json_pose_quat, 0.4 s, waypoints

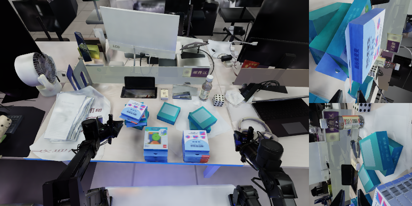R 231 -289 228, 90 8 -42, -42 -3 -91, 14. L 347 242 147, 73 -54 -43, 39 -18 90, 17. Camera -99 62 858, 63 1 -77, -1 -100 -2
{"right": {"position": [0.231, -0.289, 0.228], "rotation": [0.399, -0.618, 0.572, -0.362], "gripper": 0.014}, "left": {"position": [0.347, 0.242, 0.147], "rotation": [0.487, 0.737, 0.413, 0.221], "gripper": 0.017}}

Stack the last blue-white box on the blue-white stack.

{"right": {"rotation": [0.399, -0.619, 0.572, -0.362], "gripper": 0.015}, "left": {"position": [0.385, 0.222, 0.125], "rotation": [0.485, 0.734, 0.418, 0.226], "gripper": 0.015}}
